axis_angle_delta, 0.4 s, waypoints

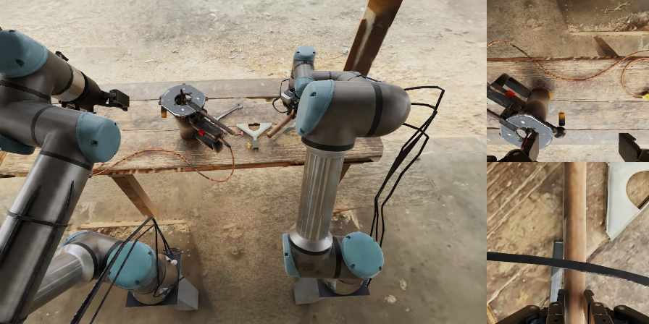R 655 -234 52, -1 0 -100, 72 70 0, 24. L 368 363 412, 47 -2 -88, 1 100 -2, 88. Camera -170 20 947, 54 -2 -84, -4 -100 0

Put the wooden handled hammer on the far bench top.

right position: 0.6 0.3 1.8; rotation: -0.11 -0.99 0.10 0.5; gripper: 0.0
